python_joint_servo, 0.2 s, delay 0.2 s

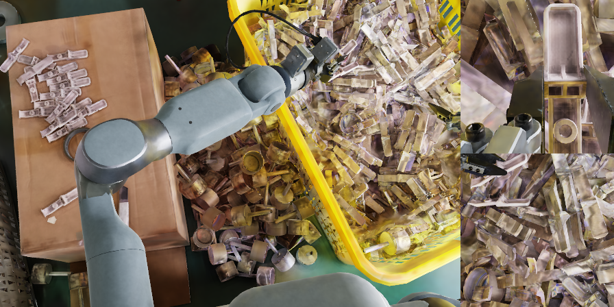R joints -133 28 104 114 63 -34 -34, 421 -448 192, 75 32 -57, 40 -92 2, 101. L joints -20 -86 81 -67 -92 6 -2, 605 -299 57, 40 -77 -49, -88 -47 1, 21. Camera 108 60 1105, 27 -5 -96, -18 -98 0
right.servo_j([-2.313, 0.496, 1.815, 1.989, 1.093, -0.592, -0.593])
right.gripper.move(0.101)
left.servo_j([-0.352, -1.503, 1.422, -1.162, -1.612, 0.112, -0.034])
left.gripper.move(0.021)

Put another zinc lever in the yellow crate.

left.servo_j([-0.320, -1.498, 1.384, -1.155, -1.563, 0.132, -0.033])
left.gripper.move(0.036)
